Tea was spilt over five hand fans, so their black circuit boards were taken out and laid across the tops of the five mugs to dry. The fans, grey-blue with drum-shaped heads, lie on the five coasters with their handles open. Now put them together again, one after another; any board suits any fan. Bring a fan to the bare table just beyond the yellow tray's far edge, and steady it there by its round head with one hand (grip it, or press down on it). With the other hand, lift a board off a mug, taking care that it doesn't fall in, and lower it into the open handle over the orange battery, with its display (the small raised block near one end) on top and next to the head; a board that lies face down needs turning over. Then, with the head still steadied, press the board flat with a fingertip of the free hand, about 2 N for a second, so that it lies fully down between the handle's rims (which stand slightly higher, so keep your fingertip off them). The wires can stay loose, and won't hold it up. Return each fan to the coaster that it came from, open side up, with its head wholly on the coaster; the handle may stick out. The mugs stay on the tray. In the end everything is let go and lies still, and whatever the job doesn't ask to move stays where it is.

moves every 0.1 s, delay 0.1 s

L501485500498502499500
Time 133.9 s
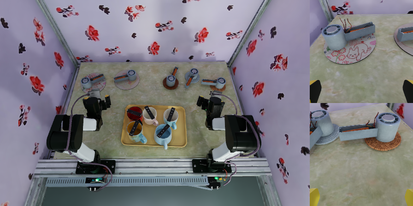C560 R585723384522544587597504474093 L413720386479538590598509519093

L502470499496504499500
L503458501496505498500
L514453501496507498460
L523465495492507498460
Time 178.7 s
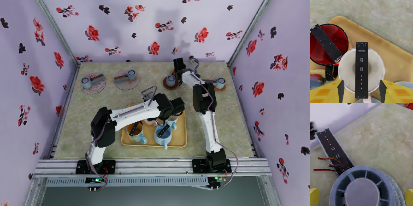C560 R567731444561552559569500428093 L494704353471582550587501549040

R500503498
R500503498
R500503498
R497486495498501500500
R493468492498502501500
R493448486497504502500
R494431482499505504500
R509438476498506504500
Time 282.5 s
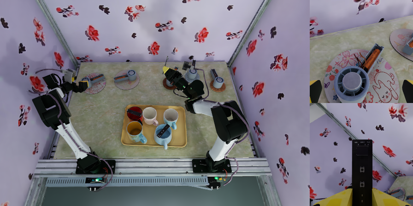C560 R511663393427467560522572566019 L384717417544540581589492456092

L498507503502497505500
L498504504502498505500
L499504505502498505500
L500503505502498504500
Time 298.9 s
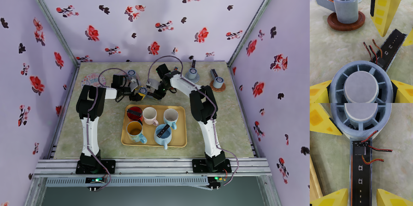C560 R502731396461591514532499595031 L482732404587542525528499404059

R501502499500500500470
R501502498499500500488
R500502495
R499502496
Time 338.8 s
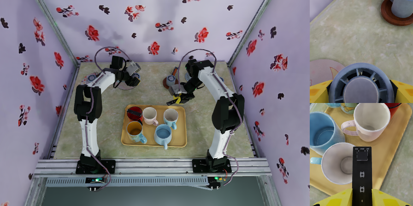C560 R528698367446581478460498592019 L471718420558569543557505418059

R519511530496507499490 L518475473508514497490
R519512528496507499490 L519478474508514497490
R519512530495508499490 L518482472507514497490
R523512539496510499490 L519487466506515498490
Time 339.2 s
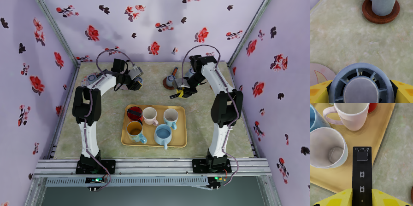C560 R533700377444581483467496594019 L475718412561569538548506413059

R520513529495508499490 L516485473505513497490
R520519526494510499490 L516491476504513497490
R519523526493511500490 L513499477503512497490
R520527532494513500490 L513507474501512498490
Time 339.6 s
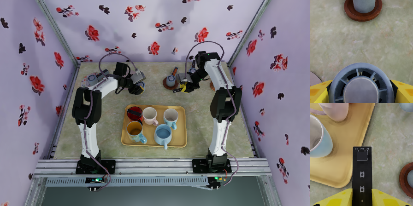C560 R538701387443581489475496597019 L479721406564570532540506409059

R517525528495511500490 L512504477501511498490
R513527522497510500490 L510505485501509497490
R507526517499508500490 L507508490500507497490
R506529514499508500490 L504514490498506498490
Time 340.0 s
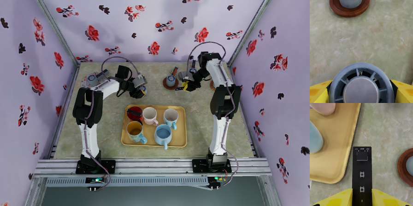C560 R542707392442581491485500599019 L481724402565570528535505406059

R507530511498508500490 L504519490496506498490
R507524511500507500490 L504522489495506499490
R507518512501506500490 L504519489495506498490
R507514512502505500490 L504513491497505498490
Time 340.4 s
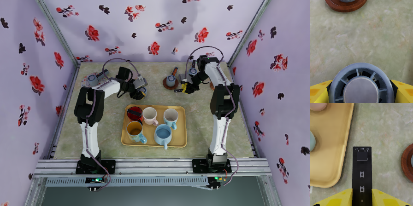C560 R542714393442581492490502599019 L482729401565572525533503406059

R508512511502505501490 L504510491497505498490
R508513509501505500490 L504509492497505498490
R508513509501505500490 L504511492497505498490
R507509509501504500490 L504508492497505497490
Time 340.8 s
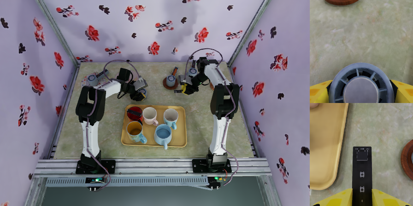C560 R542717394442581494493502600019 L481732401565573523533501406059

R507506508501503500490 L504504493498505497490
R507504506501503500490 L504502493499504497490
R507504505 L504502494499504497490
R507504505 L504502494499504497490
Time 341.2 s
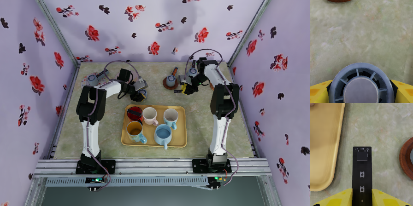C560 R542718395442581495494502600019 L482733400565573522532500405059

R507503505 L504502494499504497490
R506502505 L503502494499504498490
R504502503 L502502495499503499490
R502502501 L501502496
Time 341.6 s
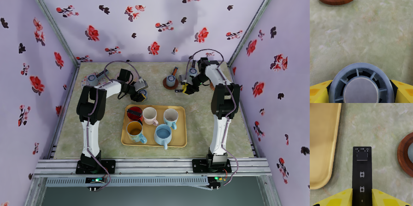C560 R544719396441581497496501600019 L482733400567571521530500405059

R500502500 L500502496
R500502500 L499502497
R500502500 L499502497
R500502500 L499502497
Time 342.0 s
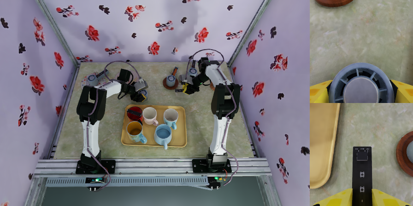C560 R544719396441581498497501600019 L483733399568571520528500404059

R500502500 L499502498
R500502500 L499502498
R500502500 L499502498
L499502498
L499502498
L499502498
L499502498
L499502498
L499502498
L499501498
L499501499
hold
L499501499
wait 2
L499501499499499500535
L499501499499499500535
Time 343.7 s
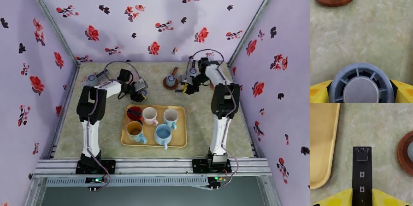C560 R544719396441581497497501600019 L483733399568571520528500404061

L499501499499499500529
L500499502
L501499503
L500499503
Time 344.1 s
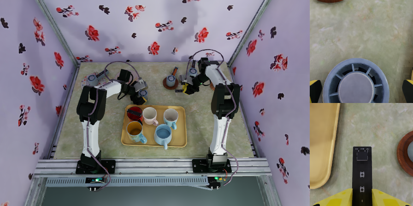C560 R544719396441581497497501600019 L482734398567572518528498404092

L501499503
L501499503
L500499503
L500475503
L501450503
L500437503502493499500
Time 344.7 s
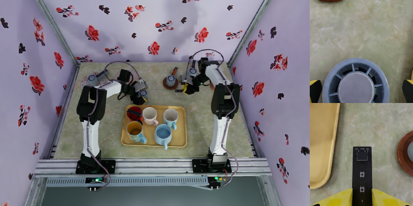C560 R544719396441581497497501600019 L482734398567572517529496404092

L501426505504486498500
L500432504505479498500
L501448502504475498500
L499467501503472498500
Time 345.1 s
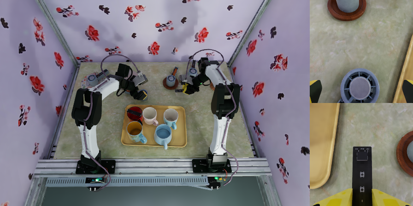C560 R544719396441581497497501600019 L483718399565571527540497409092

L497474506503471498500
L496470511506470498500
L496462515509469497500
L496458515511468497500
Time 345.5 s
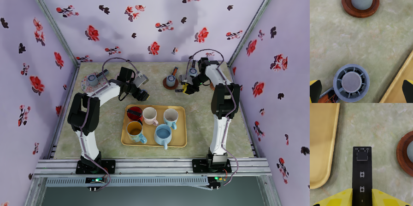C560 R544719396441581497497501600019 L483717396556573539562494422092

L496458515512468497500
L494462514512468497500
L493465514511467498500
L491467513511467498500
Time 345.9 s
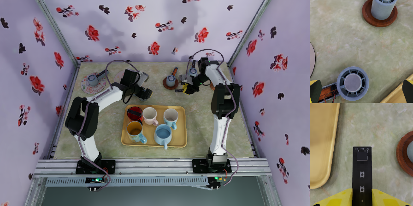C560 R544719396441581497497501600019 L484713397543572554580497441092

L491467513512467498500
L490473512513467498500
L489480512513466497500
L489487512513466498500
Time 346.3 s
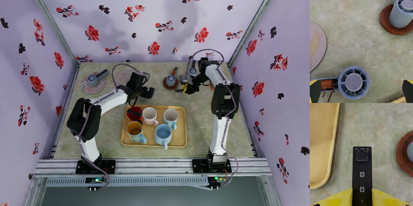C560 R544719396441581497497501600019 L484713397526571565593499464092

L488493511512466498500
L489496511511466499500
L488496511510466500500
L489491511510466500500
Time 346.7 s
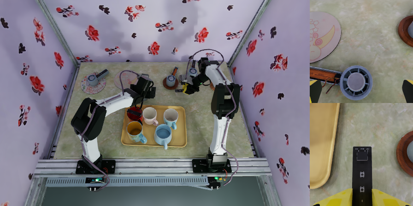C560 R544719396441581497497501600019 L483715397506568573600501491092

L490485511511466501500
L489486508510466502500
L487492505508466503500
L485497501507466504500
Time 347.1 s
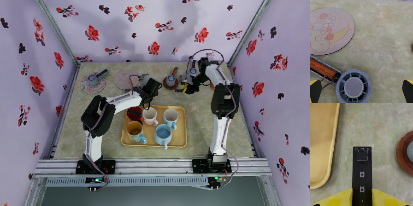C560 R544719396441581497497501600019 L484716400486563576598499519092

L483499499506466506500
L482500497506467507500
L482499495505468508500
L481499492504468509500
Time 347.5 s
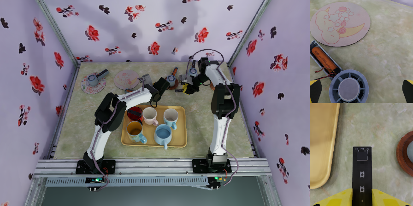C560 R544719396441581497497501600019 L484720402464562570588497547092

L480499491504469510500
L479498488503472511500
L477496485501476512500
L478493485500484513500
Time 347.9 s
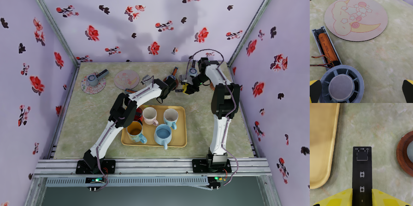C560 R544719396441581497497501600019 L485725403447561558570494571092

L479491486500491513500
L482493487499496512500
L486497492500499511500
L488503494499500511500
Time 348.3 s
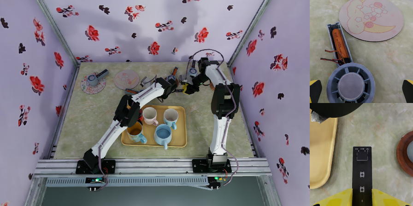C560 R544719396441581497497501600019 L482727401439560552562495578092

L489506495499501511500
L492504498501501510500
L493505498501501509500
L494504500502501508500
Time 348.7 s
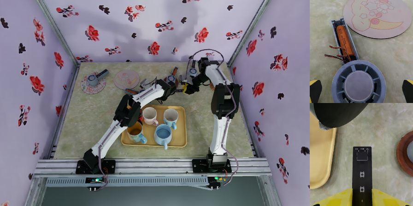C560 R544719396441581497497501600019 L481730399437560550561498579092

L494505500502502508500
L494505500502502509500
L495504500502502509500
L496500502502502508500
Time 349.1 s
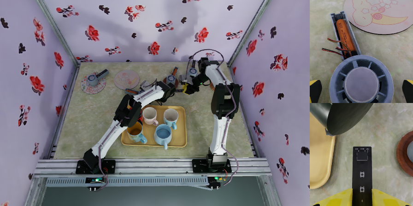C560 R544719396441581497497501600019 L480734399437560550561498579092

L495498501502502508500
L494497500502502509500
L494496500501502509500
L494494500501502509500
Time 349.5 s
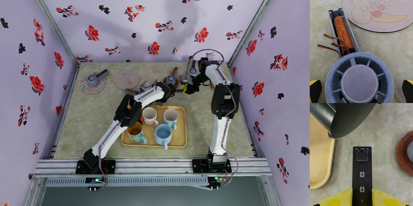C560 R544719396441581497497501600019 L480735399437560550561498579092

L495494500501502509500
L495494500501502509500
L495494500501501508500
L496493500501501506500
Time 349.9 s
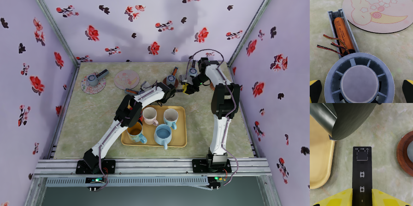C560 R544719396441581497497501600019 L480735399436558551562499579092

L496492500500501504500
L498492500
L499493500
L499494500
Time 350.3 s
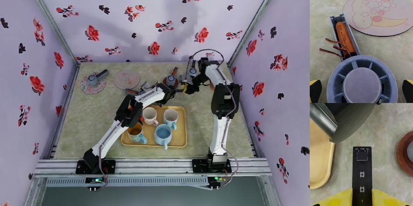C560 R544719396441581497497501600019 L479735399434554552562501578092

L500495500
L501496501
L501496501
L501496501
L501496501
L501496501
L501497501
L500497500
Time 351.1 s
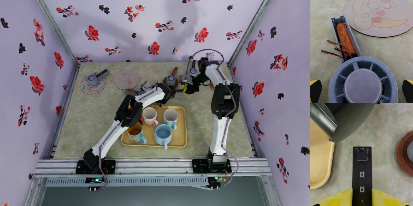C560 R544719396441581497497501600019 L479734399434554552562502578092

L500497500
L500498500
L500498500
L500497500
L500498500
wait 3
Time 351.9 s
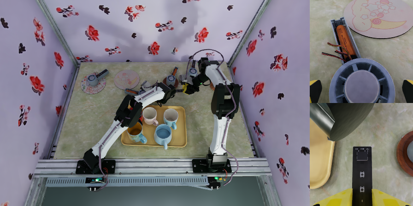C560 R544719396441581497497501600019 L479733399434554552563501578092

L500503499
L500503499
L499503499500500500460
L499502500500500501460
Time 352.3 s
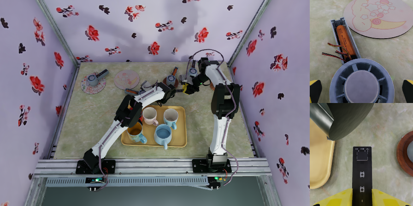C560 R544719396441581497497501600019 L479733399434554552563501578083

L500502500500500500460
L500501501500500500460
L500501501500500500460
L500501501500500500460
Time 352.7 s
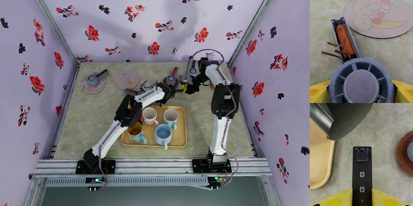C560 R544719396441581497497501600019 L479733399434554552563501578059

L500486501501501500490
L501471501501503499490
L501457501502504499490
L500455502503504499490
L500451502504507500490
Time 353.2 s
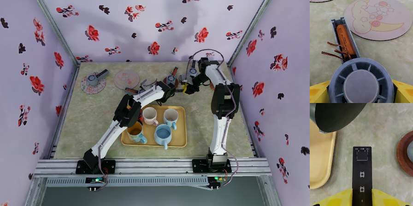C560 R544719396441581497497501600019 L479728399436556553564500577059

L499452500503510501490
L500451501503512501490
L504460505504509500490
L508463508505514499490
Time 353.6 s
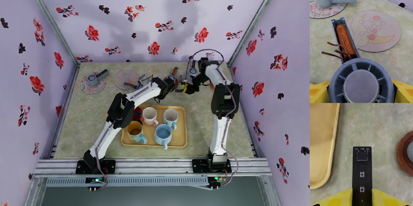C560 R544719396441581497497501600019 L478715398441556558570500571059

L509470507504520499490
L510478506504525500490
L516479510506528497490
L520483515507528495490
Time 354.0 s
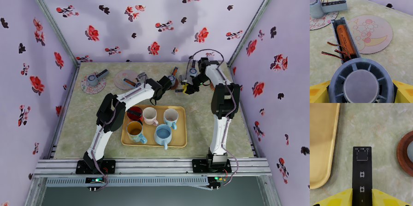C560 R544719396441581497497501600019 L477709396451557566582505557059

L522489517507529495490
L524490518507529495490
L522489518508529495490
L520484519509529494490
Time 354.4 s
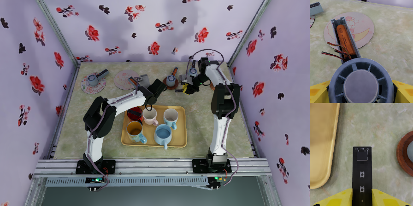C560 R544719396441581497497501600019 L480711394472560575595506531059

L520481519509529493490
L521479519510529492490
L522478518510530492490
L523479516510530492490
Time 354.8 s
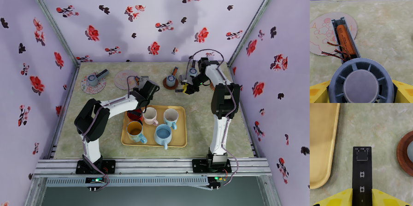C560 R544719396441581497497501600019 L481713395493562578600507504059

L523478515510531492490
L524477515511531491490
L524476514511531491490
L524475513511532491490
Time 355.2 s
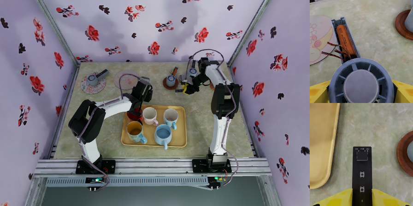C560 R544719396441581497497501600019 L483716395514565575597505477059

L525475512512532491490
L524478511512533490490
L524481510512533490490
L524488510512533490490
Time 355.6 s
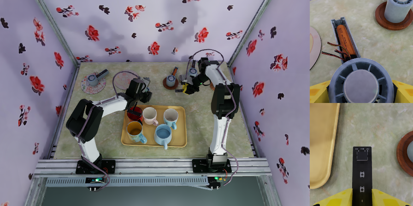C560 R544719396441581497497501600019 L485718395535566567588503452059

L525496509512533491490
L525500508511534492490
L523504506509534493490
L522499506509534493490
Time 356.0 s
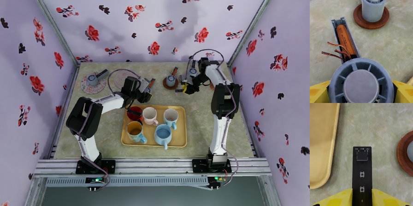C560 R544719396441581497497501600019 L488721395554563555571501430059

L522490508510534492490
L523484509510535491490
L522486507509535492490
L519492503507535493490
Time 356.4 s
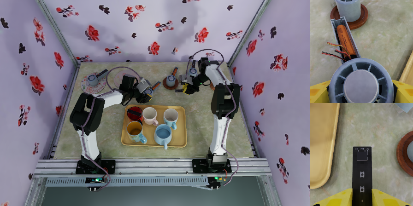C560 R544719396441581497497501600019 L491722395569561539549501413059

L517498499505535493490
R490501499 L515500496504534494490
R479501499 L513501495503534493490
R468504499 L512501493502534493490
